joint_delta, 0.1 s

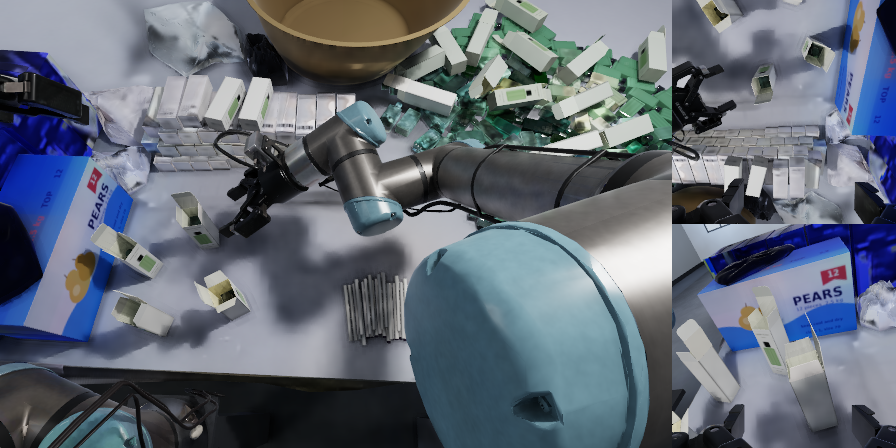R joints 110 -67 116 -144 -34 117, 382 216 126, -23 80 -55, 95 7 -30, 88. L joints 71 -126 113 -102 -82 -16, 374 352 402, 44 -1 -90, 2 100 0, 88. Camera 70 -6 756, 43 3 -90, 3 -100 -2

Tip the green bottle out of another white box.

R490548505411526358500
